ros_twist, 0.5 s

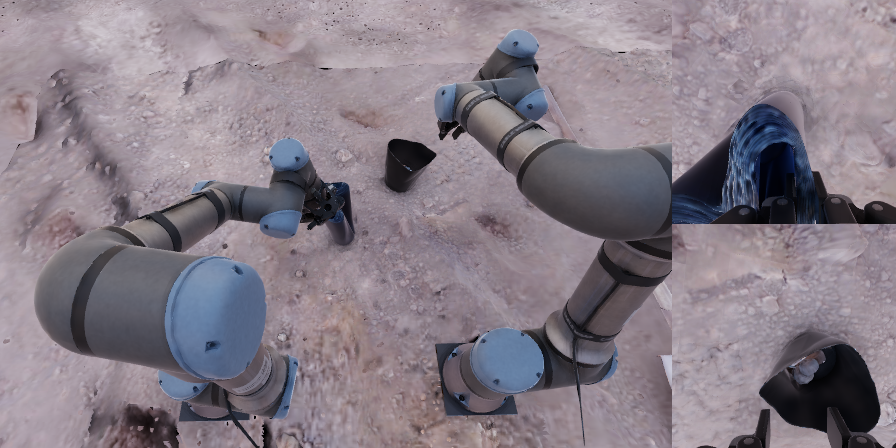R 617 -309 255, 11 24 -96, -20 96 22, 42. L 414 55 174, 16 -17 -97, -63 75 -23, 14. Camera -143 7 1046, 52 1 -86, -2 -100 -2

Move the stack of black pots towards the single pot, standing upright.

right_twist: {linear: {x: 0.000, y: 0.000, z: 0.000}, angular: {x: 0.00, y: 0.00, z: 0.00}}
right_gripper: {position: 0.042}
left_twist: {linear: {x: 0.000, y: -0.001, z: -0.010}, angular: {x: 0.00, y: 0.00, z: 0.00}}
left_gripper: {position: 0.000}
